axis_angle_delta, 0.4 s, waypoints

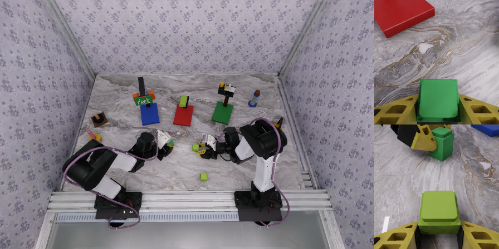R 241 -54 11, 14 92 -37, 99 -15 0, 30. L 264 94 26, 56 -60 -57, -73 -69 0, 31. Camera -169 -1 957, 50 0 -86, 0 -100 -1

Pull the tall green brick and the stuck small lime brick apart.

right position: -0.3 -0.2 -0.5; rotation: -0.48 0.88 0.02 1.8; gripper: 5.4
left position: 0.0 0.1 -0.1; rotation: 0.37 0.90 0.23 0.7; gripper: 5.4
